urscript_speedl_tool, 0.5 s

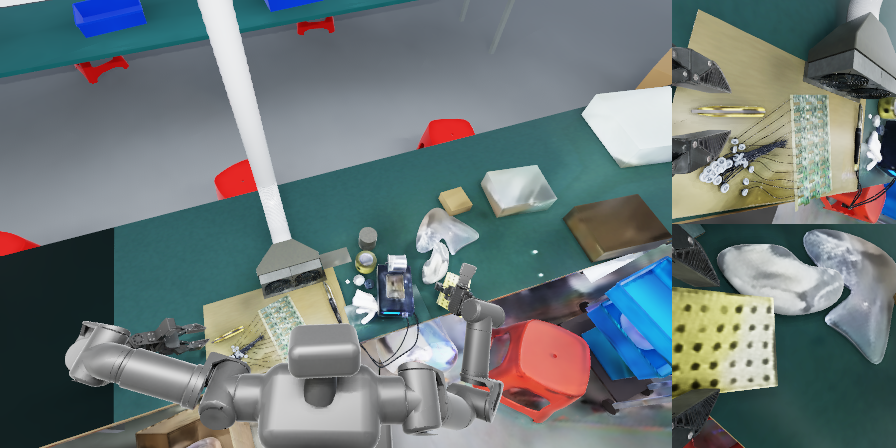R 463 1370 522, 20 85 48, 92 1 -39, 101. L -489 1310 333, 63 71 32, 45 0 -89, 42. Camera 1424, -1 85 52, 100 1 0

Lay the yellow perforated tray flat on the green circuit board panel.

speedl(in_tool([-0.028, -0.068, -0.043, 0.06, -0.01, -0.10]), a=5) # right
rq_move(41) # right
speedl(in_tool([0.000, 0.000, 0.000, 0.00, 0.00, 0.00]), a=5) # left
rq_move(153) # left
